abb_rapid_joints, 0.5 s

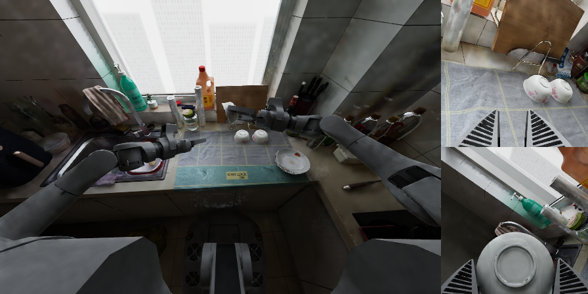R joints -27 -56 -32 -93 98 -40 39, 547 -24 304, 29 96 -1, 55 -18 -82, 97. L joints 72 56 -4 -128 -90 34 12, 509 129 155, 66 -55 -51, -29 -81 50, 33. Base. Head 0 50. Camera 50 25 650, 64 0 -77, 1 -100 0
T_ROB_R: MoveAbsJ [-26.6,-55.9,-31.5,-92.7,97.5,-39.8,39.4], vmax, fine, tool0;
T_ROB_R: g_MoveTo 97.3;
T_ROB_L: MoveAbsJ [71.6,56.4,-4.1,-127.9,-89.9,34.3,11.7], vmax, fine, tool0;
T_ROB_L: g_MoveTo 32.6;
Set_base [0.0,0.0,0.0];
Set_head [0.0,49.6];

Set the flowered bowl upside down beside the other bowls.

T_ROB_R: g_MoveTo 56.9;
T_ROB_L: MoveAbsJ [66.4,70.7,-6.0,-124.2,-71.1,44.3,6.0], vmax, fine, tool0;
T_ROB_L: g_MoveTo 34.3;
Set_head [0.0,49.5];
